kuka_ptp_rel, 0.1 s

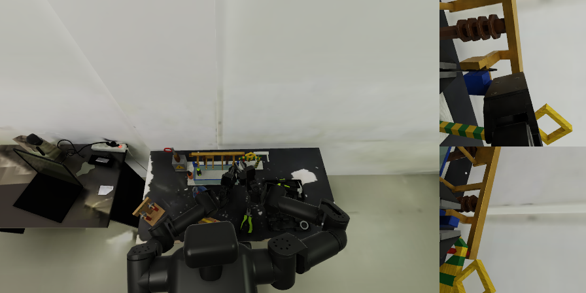R joints -44 -67 78 -126 -69 -2 -43, 477 -162 244, 90 27 -34, 28 -96 0, 25. L joints -25 10 -63 -88 31 12 37, 491 -138 157, 88 -40 -25, -42 -91 0, 3. Camera 44 -28 1300, 46 -3 -89, -6 -100 0

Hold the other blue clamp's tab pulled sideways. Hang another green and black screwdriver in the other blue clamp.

R: PTP_REL {A1 0.07, A2 -1.33, A3 0.00, A4 -1.68, A5 -0.15, A6 -0.07, A7 -0.37}
L: GRIP(0.0)
